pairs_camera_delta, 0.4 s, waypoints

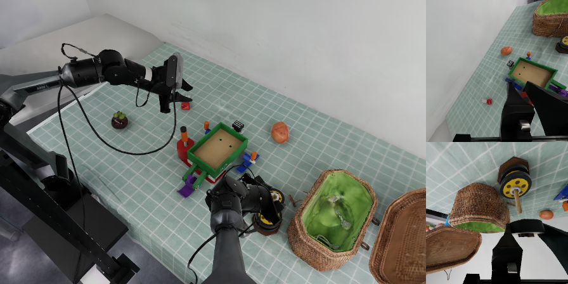R 159 148 736, 61 18 77, -48 -69 54, 56. L -72 -137 794, 71 16 69, -4 98 -19, 29. Camera 826, -1 -62 -79

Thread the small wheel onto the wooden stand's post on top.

R: position x=+2 y=+1 z=+0 rotation rx=+0.2 ry=+0.4 rz=-0.2 grip=-11 | L: position x=+0 y=+0 z=+0 rotation rx=-0.2 ry=-0.2 rz=-0.2 grip=+1
